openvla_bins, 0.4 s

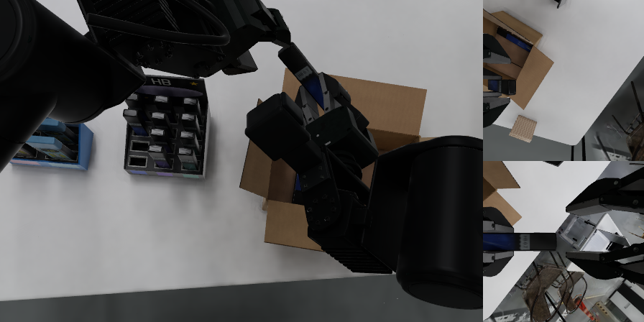R 95 -84 587, -4 -72 69, 76 -47 -45, 23. L 24 -128 534, 51 -3 86, 76 -46 -46, 41. Camera 803, 0 -24 -97

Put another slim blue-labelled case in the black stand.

128 125 127 134 130 125 24 131 126 127 125 130 126 101
